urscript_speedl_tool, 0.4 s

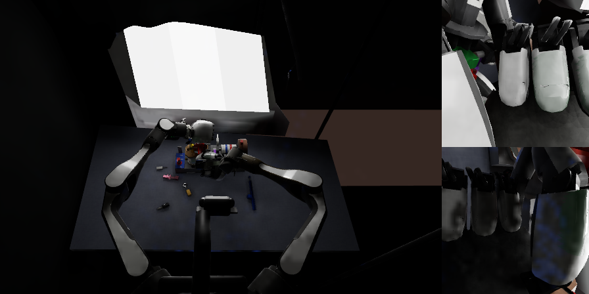R -83 999 625, -72 11 69, -10 -99 6, 0, tips 30 85 66, 31 61 69, 19 75 5, 35 73 -7, 50 72 -24. L -80 978 745, 3 99 16, 99 -4 9, 24, tips 38 -102 66, 38 -52 69, 19 -76 8, 34 -73 -5, 46 -74 -24. Camera 1137, 1 82 57, 100 -2 0

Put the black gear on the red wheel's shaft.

speedl(in_tool([0.000, 0.000, 0.000, 0.00, 0.00, 0.00]), a=5) # right
rq_move(255) # right
set_thumb([0.000, 0.000, 0.000]) # right
set_index([0.000, 0.000, 0.000]) # right
set_middle([0.000, 0.000, 0.000]) # right
set_ring([0.000, 0.000, 0.000]) # right
set_little([0.000, 0.000, 0.000]) # right
speedl(in_tool([-0.001, 0.002, -0.012, -0.03, 0.02, 0.00]), a=5) # left
rq_move(232) # left
set_thumb([0.000, 0.000, 0.000]) # left
set_index([0.000, 0.000, 0.000]) # left
set_middle([0.000, 0.000, 0.000]) # left
set_ring([0.000, 0.000, 0.000]) # left
set_little([0.000, 0.000, 0.000]) # left
